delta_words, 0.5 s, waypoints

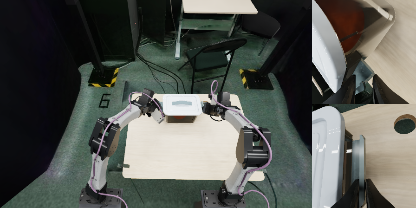R 302 850 557, -30 77 57, 92 38 -3, 7. L 22 850 558, 53 74 42, -66 67 -34, 20. Camera 969, 0 82 57, 100 0 0

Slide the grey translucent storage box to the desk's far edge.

R away 2 tipaway 1 tipright 1 close 7 L left 2 down 4 near 4 tipnear 1 cw 1 tipleft 2 open 2
